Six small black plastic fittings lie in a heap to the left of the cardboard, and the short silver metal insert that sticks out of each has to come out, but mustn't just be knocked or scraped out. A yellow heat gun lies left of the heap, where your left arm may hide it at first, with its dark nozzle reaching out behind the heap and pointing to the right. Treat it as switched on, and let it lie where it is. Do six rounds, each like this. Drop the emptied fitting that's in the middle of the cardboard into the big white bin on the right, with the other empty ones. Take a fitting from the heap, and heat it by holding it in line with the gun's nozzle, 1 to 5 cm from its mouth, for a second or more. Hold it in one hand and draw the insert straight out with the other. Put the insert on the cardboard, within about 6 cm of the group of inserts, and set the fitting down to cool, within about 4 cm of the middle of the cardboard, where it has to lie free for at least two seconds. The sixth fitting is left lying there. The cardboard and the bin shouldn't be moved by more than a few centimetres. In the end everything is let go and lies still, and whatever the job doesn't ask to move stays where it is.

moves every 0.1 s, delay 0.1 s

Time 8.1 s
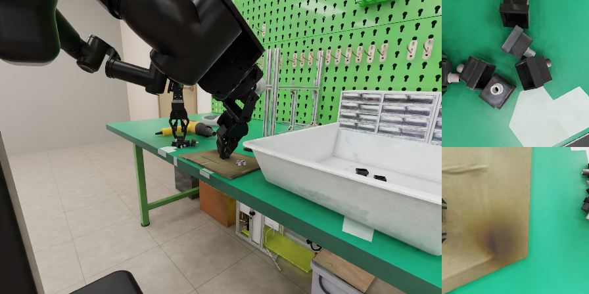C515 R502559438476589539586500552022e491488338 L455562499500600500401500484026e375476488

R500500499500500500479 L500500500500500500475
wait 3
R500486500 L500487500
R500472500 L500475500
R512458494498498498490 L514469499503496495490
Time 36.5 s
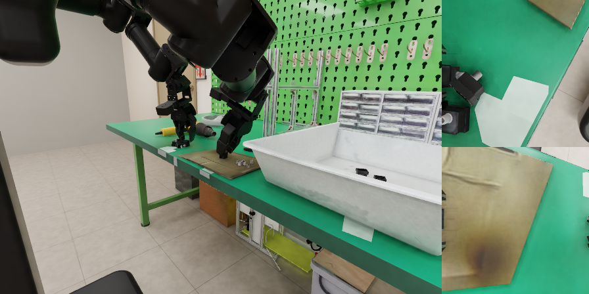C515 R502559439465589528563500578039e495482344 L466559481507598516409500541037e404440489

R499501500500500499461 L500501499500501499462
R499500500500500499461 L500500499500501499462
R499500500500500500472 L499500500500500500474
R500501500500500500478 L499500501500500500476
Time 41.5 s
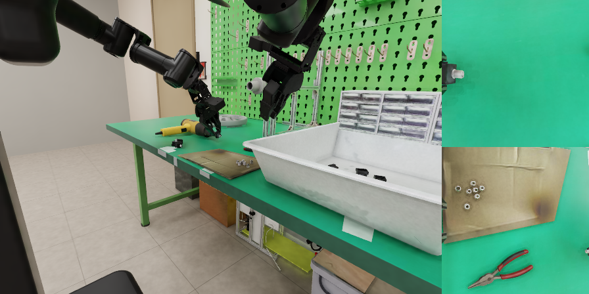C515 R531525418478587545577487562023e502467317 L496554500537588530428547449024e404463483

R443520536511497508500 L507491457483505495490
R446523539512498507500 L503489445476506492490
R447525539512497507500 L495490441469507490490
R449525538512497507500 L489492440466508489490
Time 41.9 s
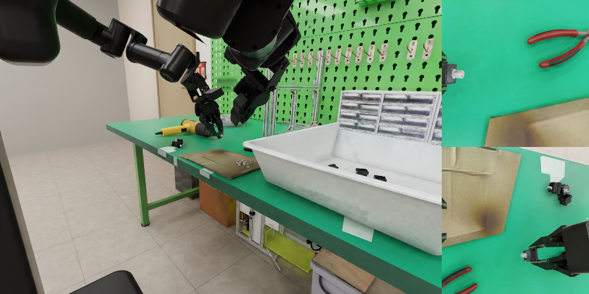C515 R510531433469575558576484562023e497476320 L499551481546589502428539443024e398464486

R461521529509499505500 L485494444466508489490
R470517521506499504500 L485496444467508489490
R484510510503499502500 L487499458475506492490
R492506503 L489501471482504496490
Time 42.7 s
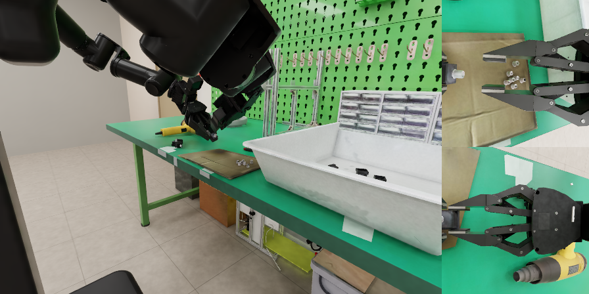C515 R496538444463565566576481562023e492485325 L493547452558563448424518437024e382475487

R499502500
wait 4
R498505504501501500495
R495510509502502499495
R493511509
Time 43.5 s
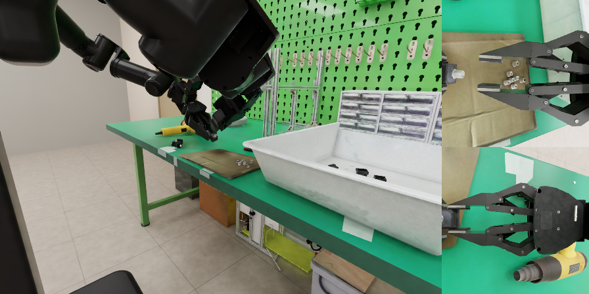C515 R496540445464565567577479561020e491486325 L493547452558563448424517437024e382475487

R494509507
R497506507
R497506507
R498502505
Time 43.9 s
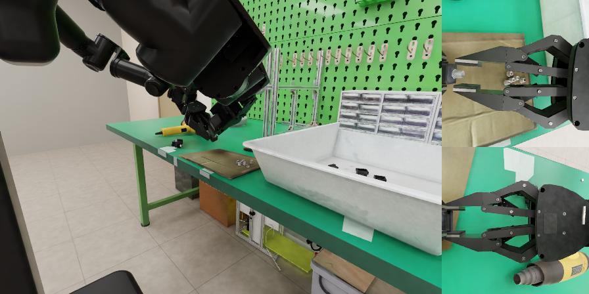C515 R494543448465565568577479560019e490488328 L493547452558563448424517437024e382475487

R500500502
R502499501500501499482
R502499501500501499482
R500498501500500500490
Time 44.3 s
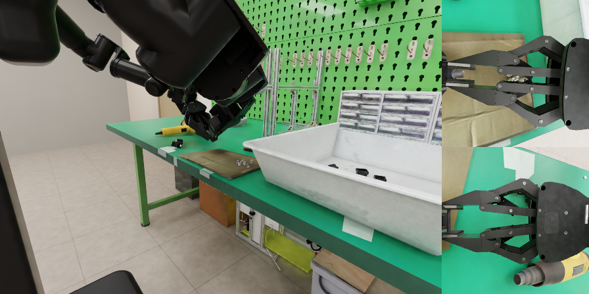C515 R493544449465565568577479560009e489489328 L493547452558563448424518437024e382475487

R500498501501500500494
R501496498501500500494
R502493495500500500494
R503491494
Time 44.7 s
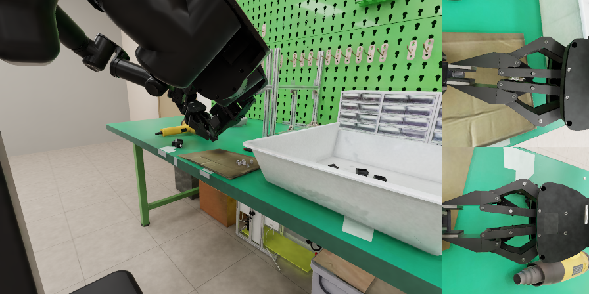C515 R494543448466565568577479560007e490488328 L493547451558563448424518437024e382475487

R503491494
R504495496
R503499498
hold
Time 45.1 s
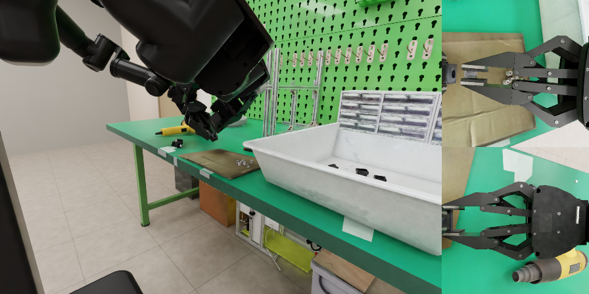C515 R494541447465565568577479560007e490487326 L493547451558563448424518437024e382475487

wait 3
R505494490496500499494
R509488481491501497494
R517498470480501491494
R520514462471501486494
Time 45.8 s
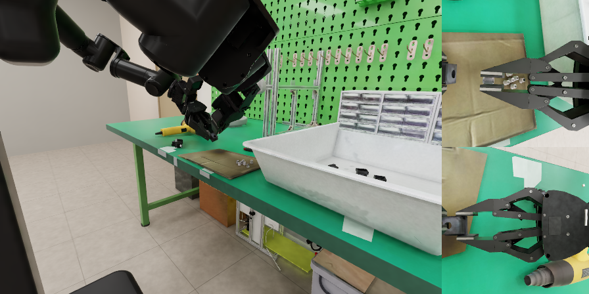C515 R497541440468574560577484561007e493484325 L493547451558563448424518437024e382475487

R519522461468501485494 L505504491
R517523462468501486494 L511508482
R512520474476500490494 L514511474
R508518485485500493494 L514513474
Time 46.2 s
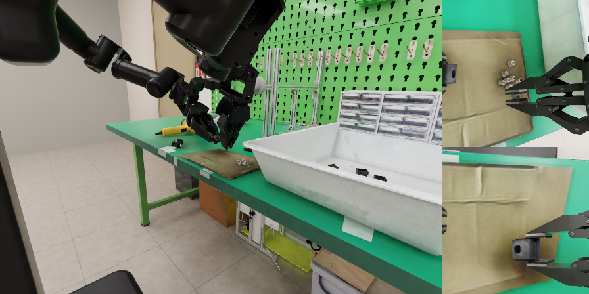C515 R505550424485596522577497564007e498478331 L496549447558563449424518437024e385477485

R506518492492500496494 L510514481
R502518497496500498494 L506515488
R501518499 L503515494
R499518500 L502515494
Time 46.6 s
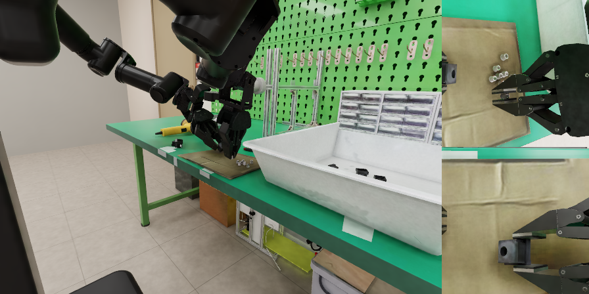C515 R507557421491599512577500563007e498478336 L500554441558563448424518437024e390480480

R499512499 L501509496
R499505499 L500503498
R499501500500499500514 L500500499500500500515
R499501501500499500510 L500500499500500500515
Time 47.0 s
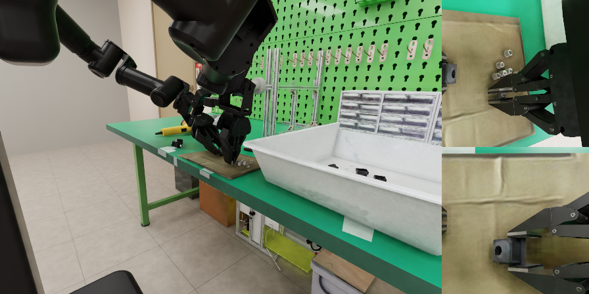C515 R507560420490599511577500563008e497479337 L501557440558564448424517437024e391482479

R500501500500500500507 L500500499500500500513
hold
hold
hold
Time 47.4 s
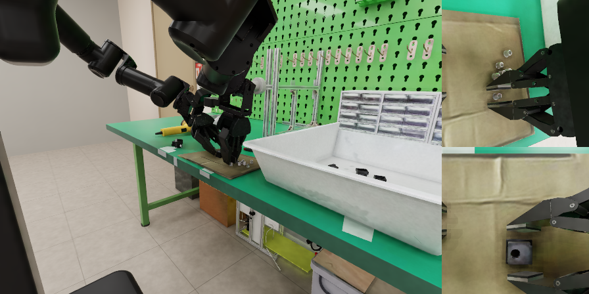C515 R507561420490599511577500564016e497479337 L501557440558563448424517437037e391481479

hold
R500497500 L493492507
R500494500 L487483513
R500482500 L476479527509500505500
R501472501 L469478534516500509500
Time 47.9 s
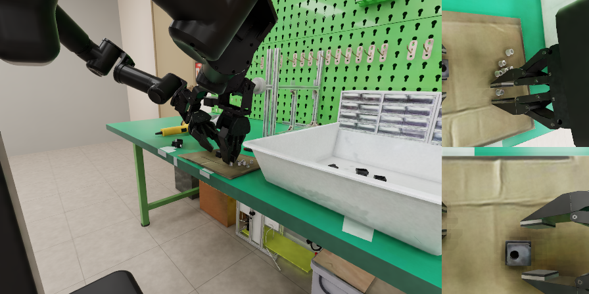C515 R506559420490599511577501564016e498479337 L496555443556566450424517437037e388478483

R503472516508497505500 L463476539523500513500
R504477529515495511500 L458480542528500516500
R508488530517496514524 L456483541526503518500
R506496528516496514524 L455488542523504520500
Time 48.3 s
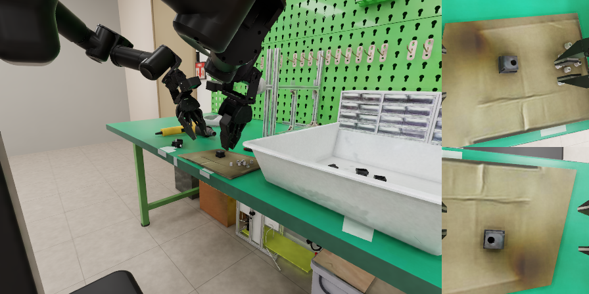C515 R506550428478595523573500568019e499477335 L479548459539589475420519443037e383465492

R504501515509499508517 L457498544518503521500e508476506
R503501505503501502505 L459503541514503522500e510481503
L467507532509502518500
L478505525506502513500
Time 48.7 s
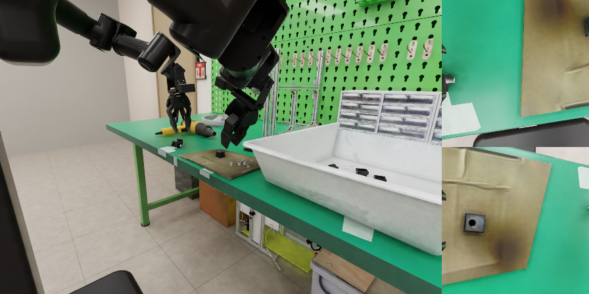C515 R507550433469589532572500570039e498479336 L461549474508600496413505450037e386456494

L489502514503501506500
L498499505
hold
hold
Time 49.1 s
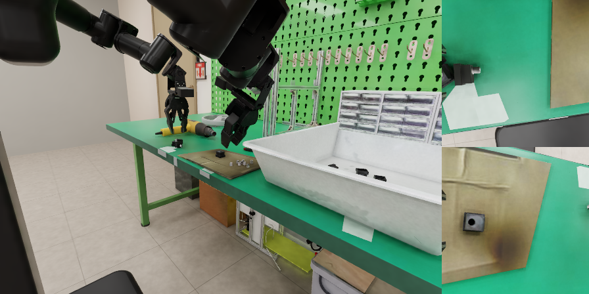C515 R507550433469589532572500570039e498479336 L457550479500600500412500452037e388454494

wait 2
R493503507500503500500
R486506515500506500500
R481508518500505501500 L501510497500496500500
R482509517500504501500 L501521493500492500500
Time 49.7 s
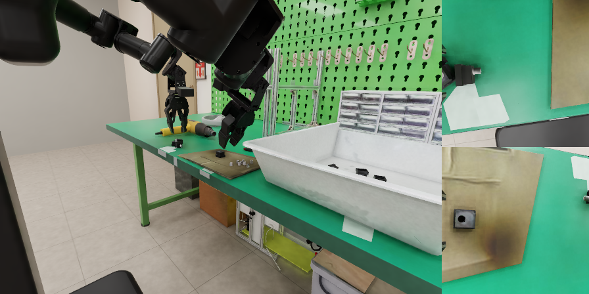C515 R504551437471589534576500565039e496481338 L457550479501600500413501450037e388454494

R489512512 L500525491499494501500
R492515508 L499523494
R495517505 L500521498
R493517504 L500521498
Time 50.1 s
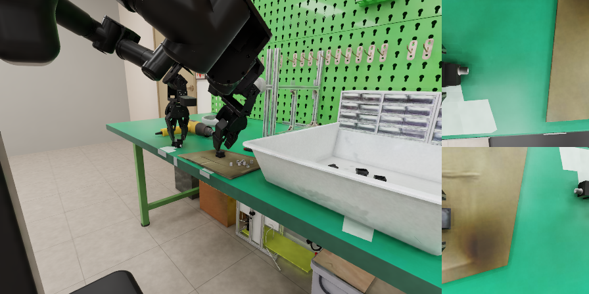C515 R500556442471589536578500563039e494484342 L457558478500600500417500445037e390460492

R496511502 L500513498
R498505500 L499505498
R500501499500499500461 L500501498500500500462
R500500499500499500461 L500500498500500500462
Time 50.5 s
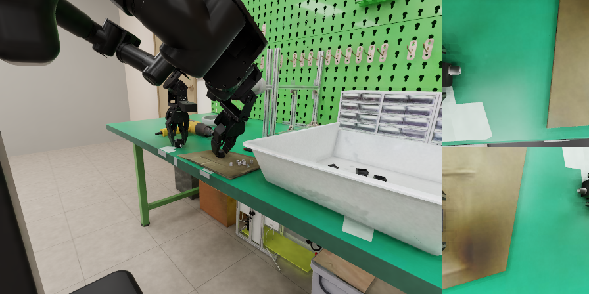C515 R499559443471589535577500563034e493485344 L457562478500600500417500445032e391462491

R500501498499500499472 L500500498500501500474
R500501498499500499482 L500500498500501500475
R500501499500500500482 L500500498500500500475
R500501499500500500482 L500500499500500500475
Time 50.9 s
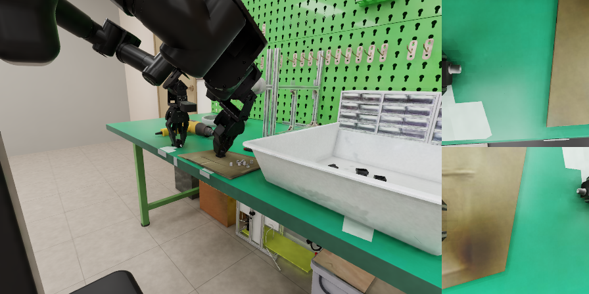C515 R499559443471589535577500564020e493485344 L457562477500600500416500445026e391462491

hold
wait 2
R500487499 L500488500
R501473499 L500475500
R511459495500499497490 L514469507503499496490
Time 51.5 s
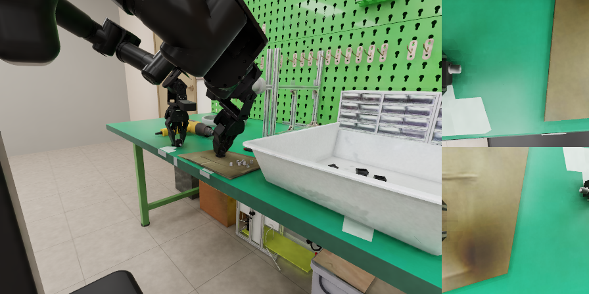C515 R498557441471590534577501563020e494484342 L456560476499600500416499445026e391461491

R523452489499500494490 L526471512506499492490
R538453478497501490490 L544483519510499487490
R545456472497500488490 L556493523513499483490
R548460467496500488490 L558500524514498483490
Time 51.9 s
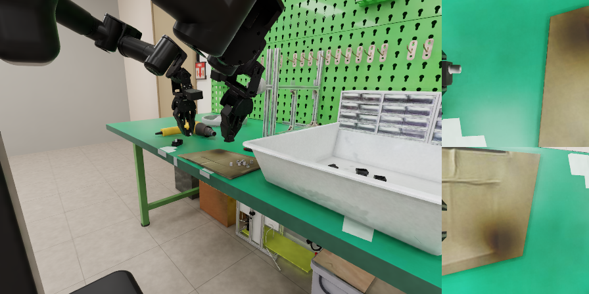C515 R508542434479593530577497563020e499476337 L470551483514598511418518446026e393458491

R548462465496500489490 L556503524513498483490
R550467464497500491490 L546508526509498488490
R551473461498500492490 L535513529506498492490
R553483458499501494490 L524514529504498495490
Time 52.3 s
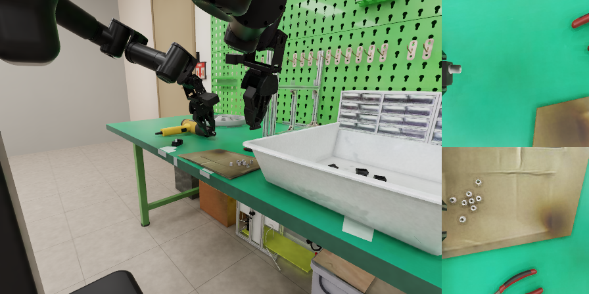C515 R527529419492597524576490564020e504466326 L491552493534590527425543449026e401464485

R554489457499501497490 L515514525502499498490
R554494456 L507509515
R555496457 L501503506
R553497457
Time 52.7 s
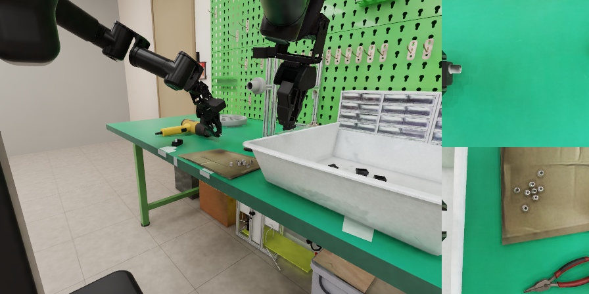C515 R547527402495597522576489564020e504461317 L497556501536588530427547450026e404466481

R552497457
R541496467
R531496477
R515495492
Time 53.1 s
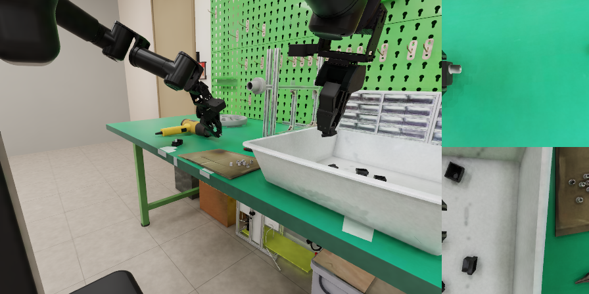C515 R565528386495597522576489564020e504459315 L497556501536588530427547450026e404467481

R506495501
R501495505
R501496504
R501496504
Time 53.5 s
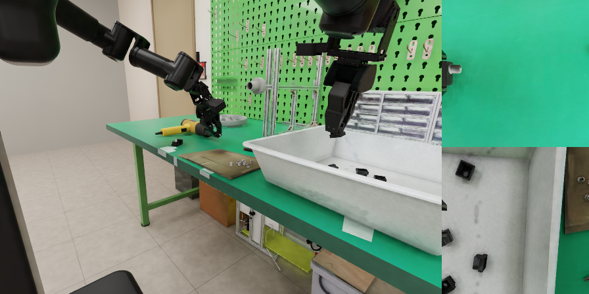C515 R567528384496597522577489563020e505458316 L497556501536588530427547450026e404467481

R501496504
R501497503
R500498502
hold
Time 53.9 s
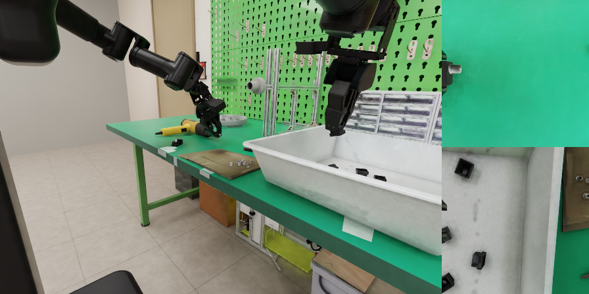C515 R568527385496597523576489563020e505458316 L497556501536588530427547450026e404467481

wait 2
R500499500501500500523
R500499500501500500524
R489499508502500501520
R477499518503500503506
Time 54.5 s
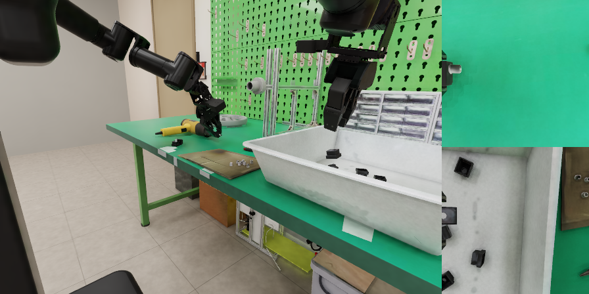C515 R567526385496597524577488563038e505458315 L497556501536588530427547450026e404467481

R462499531506499506481
R453499538508498508481
R448499541508498508486
R447499542508498508500
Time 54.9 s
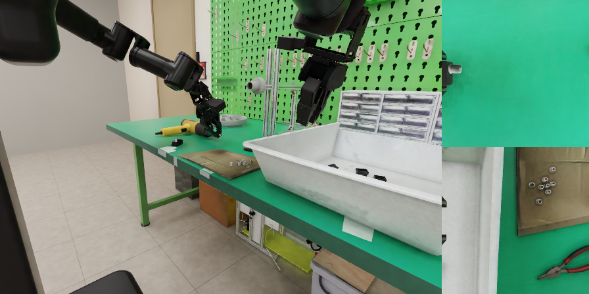C515 R552525398487594532577489563025e504461314 L497556501536588530427547450026e404467481

R446502544509497509500
R447505544509498509500
R447509543510498508500 L504497488496501499490
R446512544512497508500 L508494475492502497490
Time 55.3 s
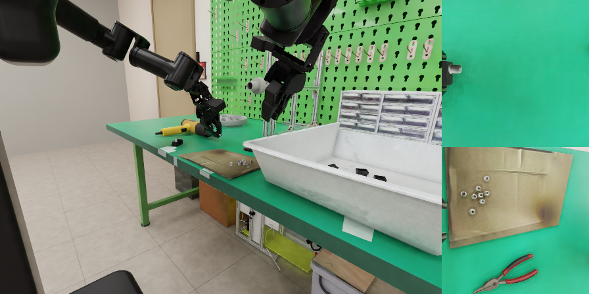C515 R531525416476587543577489563023e502466317 L497556500536589529427546449026e403467481

R447518542513497508500 L508489456482504494490
R448522542513497508500 L504487444474506491490
R449524540513497509500 L496487440468508489490
R451525539513497509500 L489488439465508487490
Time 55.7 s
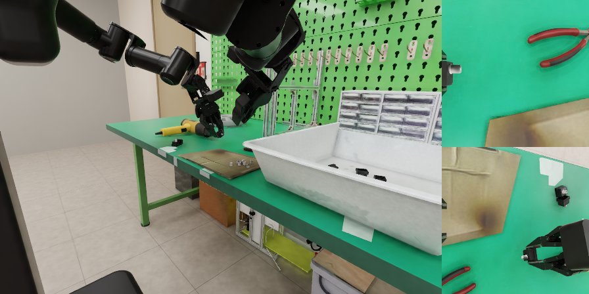C515 R511531433466575558576485564023e498476321 L499552481546589501427538443026e397468485

R462521529510498507500 L485490443465508488490
R471516521507499505500 L485491444466508489490
R486510510504500502500 L488494457474506491490
R494506503 L490498471481503494490e485521491
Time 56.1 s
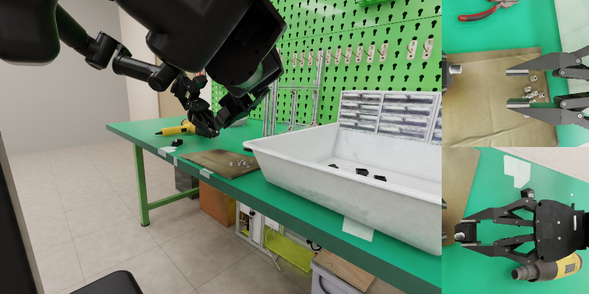C515 R498537444459563566575482563023e493484326 L495547457557569455425522438026e383474487

R499503499 L495499486490501497490
L499500497497500499490
L502498500
L502497500
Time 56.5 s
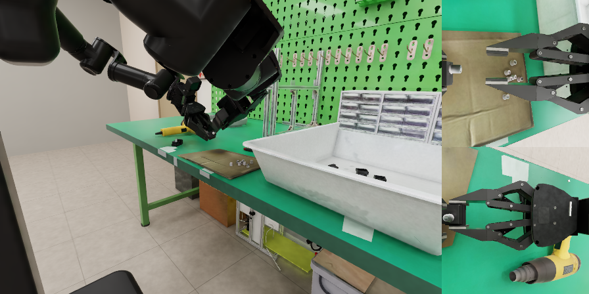C515 R497538445459563566575482563023e492485326 L492548451559561446424517437026e380479485

L502497500
L502497501
L502498501
hold
hold
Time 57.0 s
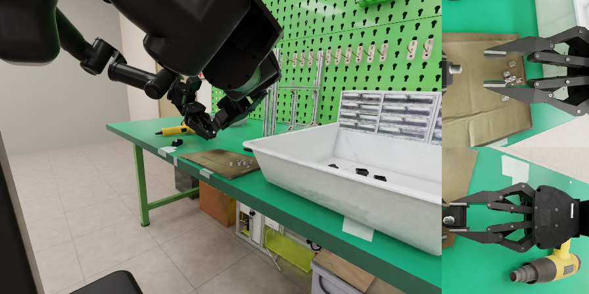C515 R497538445459563566576482563023e492485326 L493547452559560446424518437026e380479485

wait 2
R497504505498500500500
R494509510497500499500
R494508512
R496506510
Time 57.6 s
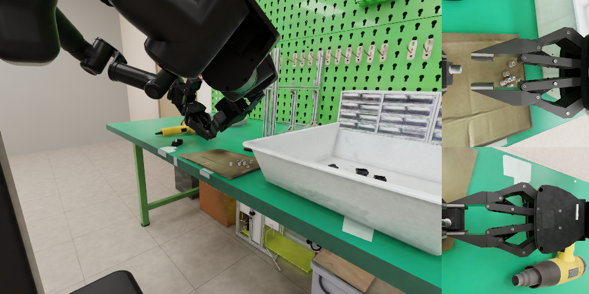C515 R495541446460564565575483564023e492486328 L493547452559560446424518437026e380479485

R498505508
R497505507
R499502505
R500500502
